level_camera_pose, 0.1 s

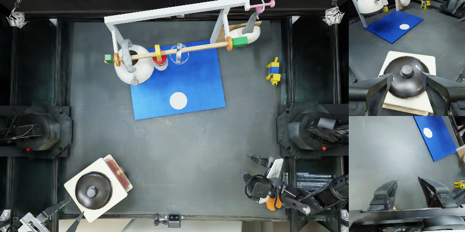R 233 800 -114, -59 71 38, 25 -29 92, 53. L -294 685 -225, 60 52 62, 72 1 -70, 46. Camera 870, -1 100 6, 100 1 0
R558700221441571538525471592053 L427671194560552562572501430046

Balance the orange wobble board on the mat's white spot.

R563700212443577527513476596053 L427671194560551562572501430047
